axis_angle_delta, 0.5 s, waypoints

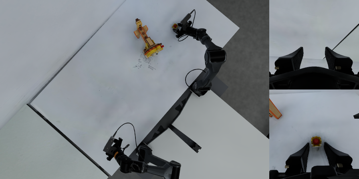R 393 -519 17, 69 1 -72, -1 -100 -2, 47. L 214 367 170, 56 10 -82, -18 98 0, 56. Camera 284 52 1340, 3 -3 -100, -75 -66 0

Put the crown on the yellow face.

right position: 0.8 0.0 0.1; rotation: -0.48 -0.83 0.29 1.7; gripper: 4.9
left position: 0.0 0.0 0.0; gripper: 5.7
